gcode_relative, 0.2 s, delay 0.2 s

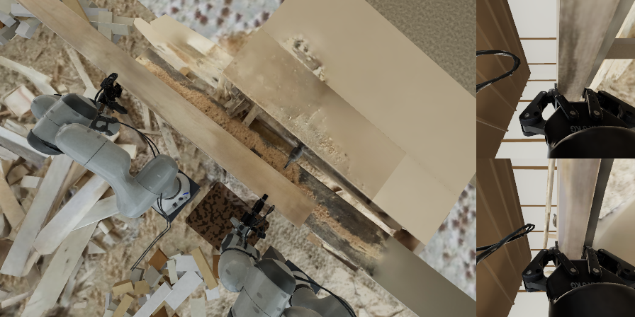R 246 -2 28, 100 6 -1, -1 0 -100, 53. L 247 1021 26, 94 33 0, 0 1 -100, 53. Camera 196 127 1094, 11 9 -99, 63 -78 0

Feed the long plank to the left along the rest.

T1 G91 G1 X0.3 Y-2.2 Z0.4 A0.0 B-0.1 C0.0 S66.2
T2 G91 G1 X-0.9 Y-1.9 Z0.0 A0.3 B0.0 C-0.1 S75.5
